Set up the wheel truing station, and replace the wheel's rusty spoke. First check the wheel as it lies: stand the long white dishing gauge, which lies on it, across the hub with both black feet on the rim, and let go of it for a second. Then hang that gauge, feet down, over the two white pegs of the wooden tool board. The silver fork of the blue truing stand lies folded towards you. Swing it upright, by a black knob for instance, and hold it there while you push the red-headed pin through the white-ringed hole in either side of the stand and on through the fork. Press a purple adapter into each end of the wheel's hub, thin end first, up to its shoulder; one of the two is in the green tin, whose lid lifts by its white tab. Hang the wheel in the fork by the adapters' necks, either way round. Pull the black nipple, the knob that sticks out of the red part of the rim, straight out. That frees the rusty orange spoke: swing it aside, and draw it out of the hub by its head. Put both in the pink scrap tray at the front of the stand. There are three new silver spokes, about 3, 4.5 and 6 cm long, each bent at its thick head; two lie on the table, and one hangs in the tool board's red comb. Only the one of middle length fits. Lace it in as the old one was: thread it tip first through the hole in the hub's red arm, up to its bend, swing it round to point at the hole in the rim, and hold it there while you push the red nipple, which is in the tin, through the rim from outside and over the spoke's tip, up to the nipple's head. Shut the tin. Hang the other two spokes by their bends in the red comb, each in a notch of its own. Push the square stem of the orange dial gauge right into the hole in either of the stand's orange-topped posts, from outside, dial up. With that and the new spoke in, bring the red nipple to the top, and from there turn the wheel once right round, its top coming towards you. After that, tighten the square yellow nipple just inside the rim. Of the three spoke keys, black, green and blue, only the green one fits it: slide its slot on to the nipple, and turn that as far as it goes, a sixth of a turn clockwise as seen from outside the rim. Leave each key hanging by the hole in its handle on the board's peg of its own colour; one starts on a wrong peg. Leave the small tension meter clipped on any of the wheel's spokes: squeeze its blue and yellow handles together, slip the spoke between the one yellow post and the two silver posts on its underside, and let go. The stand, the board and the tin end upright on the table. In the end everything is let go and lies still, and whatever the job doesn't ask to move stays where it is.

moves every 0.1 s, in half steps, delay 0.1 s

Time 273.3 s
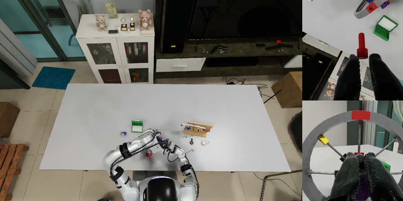C561 R508754317411473537538500592009e562758256 L503709316512588546410529466012e458682276

L509558514522518538490e521482497
L503570513519514533490
L501568513515510526490
L502552511512508519490
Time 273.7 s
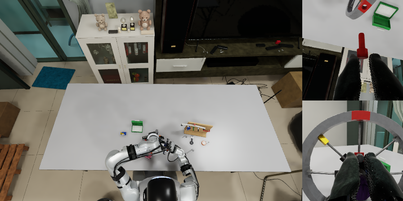C561 R508754317411473537538500592009e562758256 L505719317500584555403513480012e461681276

L504540511511506515490
L502532511510504512490
L502524511510504510490e518494504
L502518511508504508490e516492502
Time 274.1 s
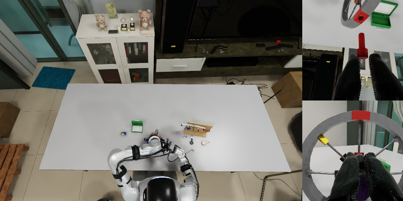C561 R508754317411473537538500592009e562758256 L505727318495581558401505485012e464682279

L500516508507502508490
L500516508507502506490
L500514508507502506490
L500514508507502506490
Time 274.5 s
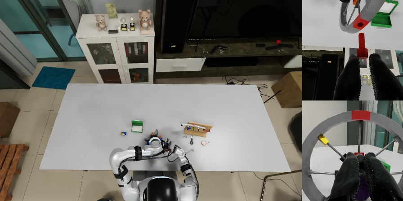C561 R508754317411473537538500592009e562758256 L505730318493579560401501487012e466682279

L502510509507502506490
L502504509505500503490
L500498508
L498498508
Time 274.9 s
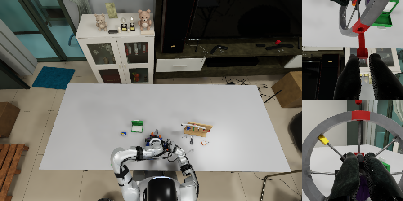C561 R508754317411473537538500592009e562758256 L506732318492578562401499488012e467682280

L498496508
L500496508
L501496506
L501498504
hold
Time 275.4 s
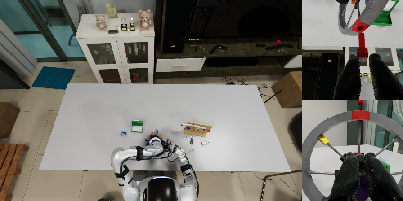C561 R508754317411473537538500592009e562758256 L505732319491578562401499488012e467682280

hold
hold
hold
L500506500506500499490
L498512500512500501490
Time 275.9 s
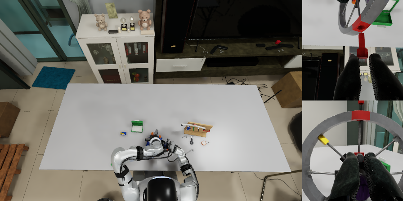C561 R508754317411473537538500592009e562758256 L505732319491577563401499487012e467682280

L498516498514502501490
L498520498510500500490
L498518500
L498518500
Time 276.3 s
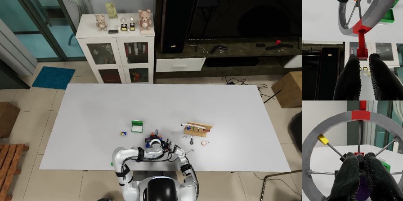C561 R508754317411473537538500592009e562758256 L506734320491572569401500487012e468683281

L497518497
L497518495
L495518493495502503490
L496518491495502505490
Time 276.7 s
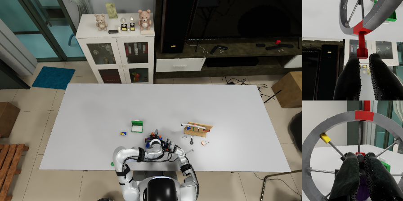C561 R508754317411473537538500592009e562758256 L506735321492570571401502487012e469684282

L496518491493502505490
L496516491493502505490
L494516490493502505490
L496516491493502503490
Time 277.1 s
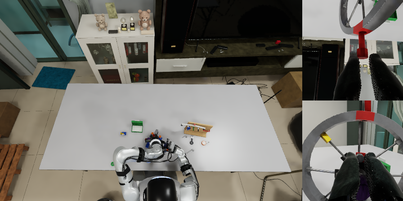C561 R508754317411473537538500592009e562758256 L506735321492570571401502487012e469684282

L496516491493500503490
L495514493493500503490
L496514491493500505490
L496514491493500505490
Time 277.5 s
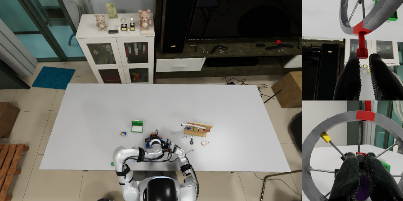C561 R508754317411473537538500592009e562758256 L506735321493570571401503487012e469684282

L496514491493500503490
L496514491493502503490
L498514491493502503490
L496514491495500503490
L496514491495500505490
L496514491495500505490
L498514491493502505490
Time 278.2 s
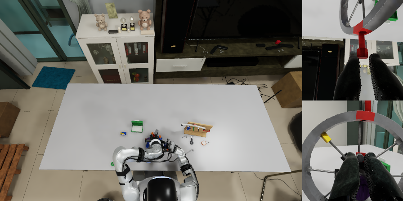C561 R508754317411473537538500592009e562758256 L506735321493570571401503487012e469684282

L495514493493502505490
L497508493495500503490
L499504496498500502490
L499498496
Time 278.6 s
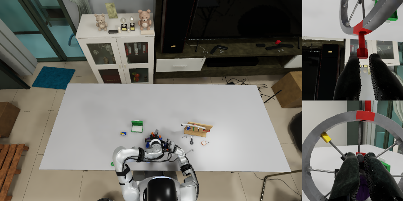C561 R508754317411473537538500592009e562758256 L506735321493570571401503487012e469684282

L500494498500500500490
L500496498
L500496500
L500496500
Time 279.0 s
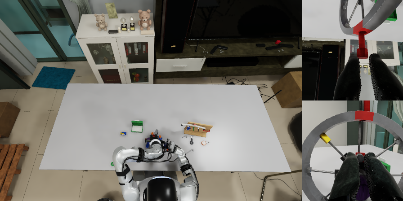C561 R508754317411473537538500592009e562758256 L506735320493570571401502488012e469684282

hold
L500496498
L500496500
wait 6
L500504500493500503490
L497508497485500505490
L496514499487500503490
L497520497491500502490
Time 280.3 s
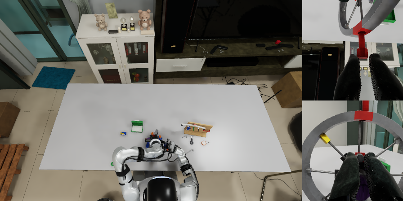C561 R508754317411473537538500592009e562758256 L506735320492573568401500488012e468684281

L498518498
L497518497
L497518495493500505490
L497518495493500505490
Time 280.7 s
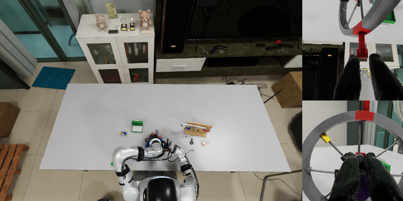C561 R508754317411473537538500592009e562758256 L506735321492573568401501487012e468684281

L497518495493500503490
L495518495493500503490
L495516495495502503490
L495516495495502503490
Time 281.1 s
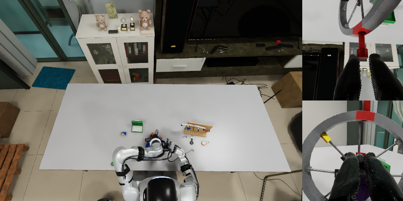C561 R508754317411473537538500592009e562758256 L506735321492573568401501487012e468684282

L495516495495500503490
L495516495493500503490
L495516495493500503490
L495516495493500505490
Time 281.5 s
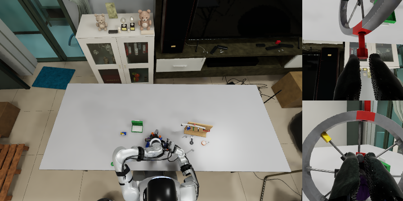C561 R508754317411473537538500592009e562758256 L506735321492573568401501487012e468684281

L495516493493500505490
L495516493493500505490
L497510495495500503490
L499504496498500502490
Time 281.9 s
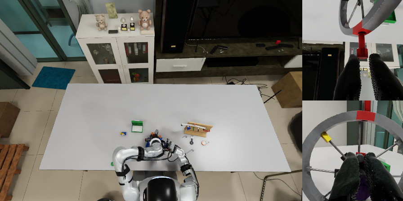C561 R508754317411473537538500592009e562758256 L506735321492573568401501487012e468684281

L500498498
L500494500500500500490
L500494500
L500494502
L502496502
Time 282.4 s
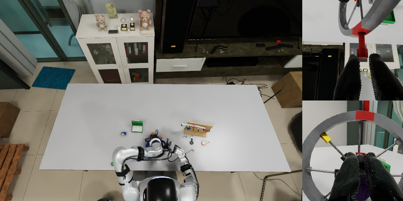C561 R508754317411473537538500592009e562758256 L506735321492574567401500487012e468684281

L502494502
L502496502
L502496502
L502496502
L502496502
L502496502
L502496502
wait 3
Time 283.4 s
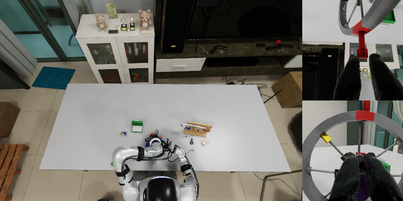C561 R508754317411473537538500592009e562758256 L506734321492573567401501487012e468683281

hold
L498506498495500503490
L499512496488500506490
L499516496491500504490
L501518496493500503490
L499518496
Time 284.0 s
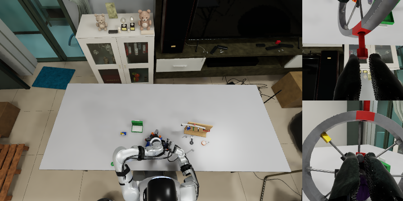C561 R508754317411473537538500592009e562758256 L506735321490575566401499487012e469683281

L497518495
L497518495
L497518495495502503490
L497518495495502503490
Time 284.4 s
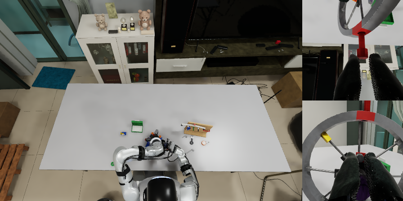C561 R508754317411473537539500592009e562758256 L506735321490575566401499486012e469684282

L497516493495502503490
L495514493493502503490
L495514493495502503490
L495514493495502503490
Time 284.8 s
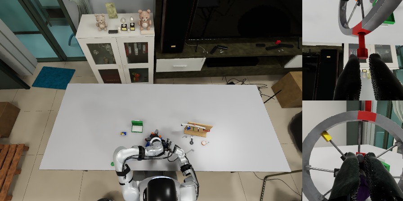C561 R508754317411473537539500592009e562758256 L506735322491574566401500486012e469684282

L495514493495500503490
L495514493493500503490
L495514493493500503490
L495514493493502503490
L497508493495502503490
L499504496498500502490
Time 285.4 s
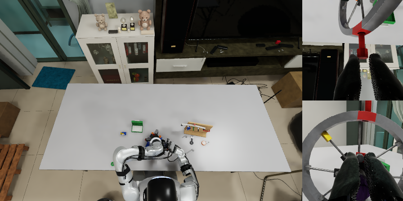C561 R508754317411473537539500592009e562758256 L506735322491574567401500486012e469684282

L500498498
L500494500500500500490
L502494500
L502494500
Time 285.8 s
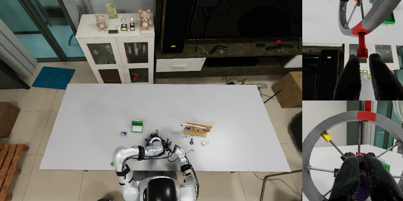C561 R508754317411473537539500592009e562758256 L506735321491575566401499487012e469684282

L500494500
L500496500
L500496500
L500494500
L500496500
L502496500
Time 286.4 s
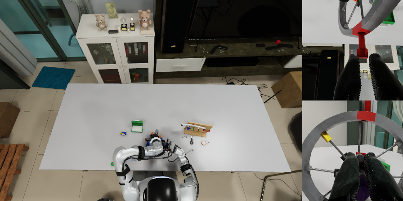C561 R508754317411473537538500592009e562758256 L506735321491575566401499487012e469684282

L502496502
L502496502
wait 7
L499504496498500502490
L498510491
L498510491495500503490
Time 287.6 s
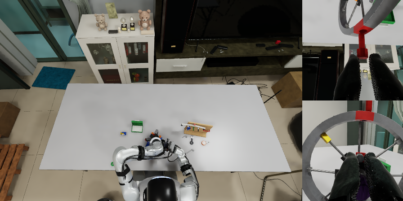C561 R508754317411473537538500592009e562758256 L506735321491575566401499487012e469684281

L498514491
L497518493
L499518496
L497518495
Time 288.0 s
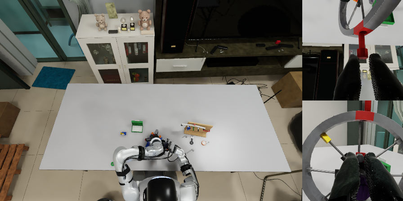C561 R508754317411473537538500592009e562758256 L506735321490575566401500486012e469684282

L495518493
L495516493
L495516493495502503490
L495518493495502503490
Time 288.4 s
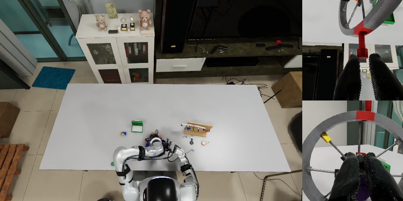C561 R508754317411473537538500592009e562758256 L506735321490574567401500486012e469684282

L495516493495502503490
L495514495495502503490
L495514495493500503490
L495514493493500503490
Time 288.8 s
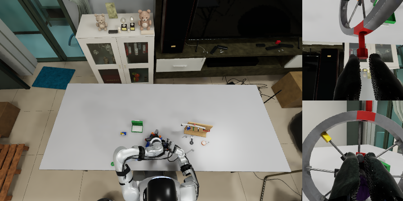C561 R508754317411473537539500592009e562758256 L506735321491574567401500486012e469684282

L495514493493500503490
L495514493493500503490
L495514493493500503490
L497508495495500503490
L499504496498500502490
L500498498
L502494500500500500490
L502494500
